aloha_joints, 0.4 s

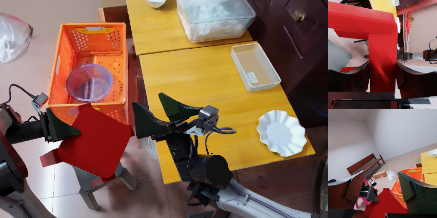R joints 47 55 27 59 26 19, 274 -36 371, 85 26 46, 48 -73 -49, 87. L joints 24 124 84 -76 72 50, 342 214 109, 27 -92 -28, -30 -35 89, 58. Camera -6 3 854, 46 -12 -88, -16 -99 5
[0.421, 2.163, 1.461, -1.331, 1.263, 0.874, 0.67, 0.812, 0.956, 0.470, 1.022, 0.452, 0.323, 1.00]

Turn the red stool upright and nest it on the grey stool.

[0.429, 2.202, 1.441, -1.569, 1.372, 0.915, 0.20, 0.810, 0.962, 0.469, 1.035, 0.458, 0.321, 1.00]
